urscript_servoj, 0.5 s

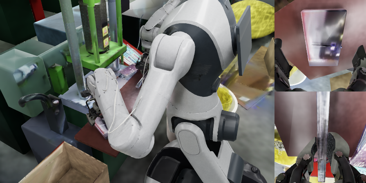R joints 17 -41 -36 -123 -19 -13 57, 279 -150 187, -1 13 -99, 100 3 -1, 18. L joints 82 -35 -68 -124 40 14 -81, 300 271 173, 17 -7 -98, -42 -91 -1, 110. Camera -201 840 922, 38 -69 -62, -87 -48 1
servoj([0.2897, -0.7231, -0.6203, -2.1507, -0.3389, -0.2250, 0.9864]) # right
rq_move(217) # right
servoj([1.4330, -0.6050, -1.1800, -2.1715, 0.7051, 0.2513, -1.4119]) # left
rq_move(22) # left

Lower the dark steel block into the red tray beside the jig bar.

servoj([0.3279, -0.2812, -0.6434, -2.2081, -0.3713, -0.2172, 1.1201]) # right
rq_move(255) # right
servoj([1.3451, -0.5507, -1.0608, -2.1618, 0.6537, 0.3073, -1.3603]) # left
rq_move(24) # left
